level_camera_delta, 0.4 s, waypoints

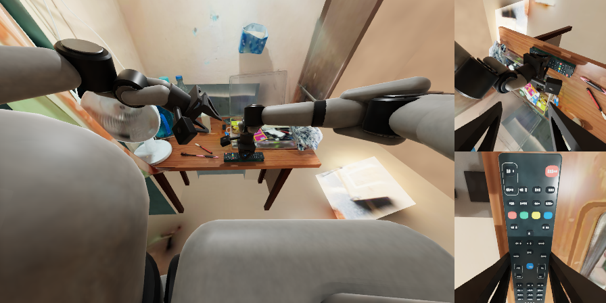R 79 432 420, -1 100 1, -3 -1 100, 41. L -45 199 322, 67 70 26, -72 70 -3, 54. Base. Camera 461, 0 70 72, 100 0 0

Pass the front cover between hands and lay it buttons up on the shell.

R500503499499500500490 L500500500500500500501 B500500500
